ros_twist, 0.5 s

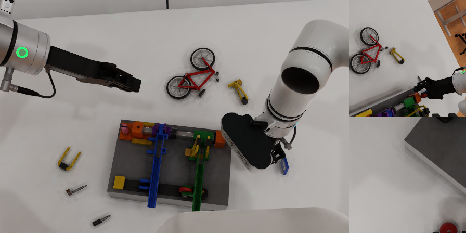R 336 -161 24, -1 0 -100, 89 46 0, 32. L 383 73 250, -1 -75 -66, -44 -59 67, 14. Camera 87 33 753, 42 -4 -91, -10 -100 0

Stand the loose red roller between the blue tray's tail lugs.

right_twist: {linear: {x: 0.000, y: 0.001, z: -0.018}, angular: {x: 0.00, y: -0.01, z: 0.01}}
right_gripper: {position: 0.000}
left_twist: {linear: {x: 0.000, y: 0.000, z: 0.000}, angular: {x: 0.00, y: 0.00, z: 0.00}}
left_gripper: {position: 0.014}
